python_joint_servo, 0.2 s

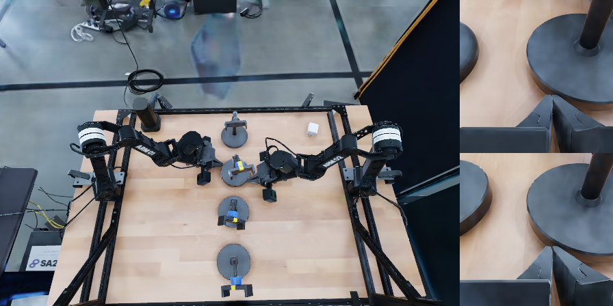R joints -8 105 29 40 -8 -6, 43 -66 15, -1 80 -59, 100 1 0, 0. L joints 23 108 36 35 18 13, 113 55 15, 1 -80 -59, -100 -1 0, 0. Camera -261 18 923, 42 0 -91, -2 -100 0
right.servo_j([-0.136, 1.827, 0.501, 0.693, -0.143, -0.102])
right.gripper.move(0.000)
left.servo_j([0.397, 1.889, 0.628, 0.605, 0.310, 0.233])
left.gripper.move(0.000)

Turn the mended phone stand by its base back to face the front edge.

right.servo_j([-0.103, 1.845, 0.526, 0.712, -0.107, -0.073])
left.servo_j([0.414, 1.920, 0.671, 0.606, 0.342, 0.260])
